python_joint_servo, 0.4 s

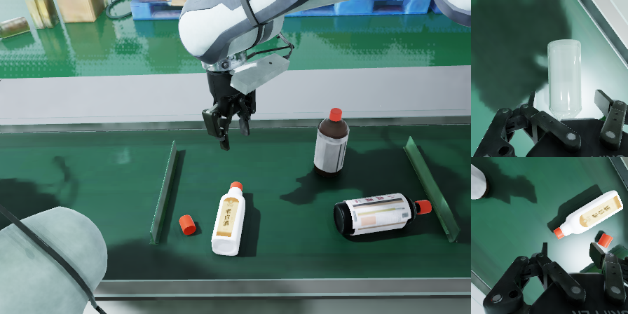R joints 20 26 21 -100 -8 115 -10, 478 76 177, -14 -9 -99, -79 61 5, 64. L joints 47 32 3 -99 -1 117 -5, 390 759 101, -17 -19 -97, -80 60 2, 86. Camera -186 38 702, 75 4 -66, 3 -100 -4
right.servo_j([0.347, 0.456, 0.367, -1.740, -0.147, 1.999, -0.173])
right.gripper.move(0.064)
left.servo_j([0.819, 0.565, 0.045, -1.732, -0.014, 2.042, -0.080])
left.gripper.move(0.086)

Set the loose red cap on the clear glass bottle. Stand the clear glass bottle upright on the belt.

right.servo_j([0.588, 0.772, 0.323, -1.348, -0.106, 1.787, 0.394])
right.gripper.move(0.057)
left.servo_j([0.857, 0.691, 0.041, -1.513, -0.034, 1.914, -0.047])
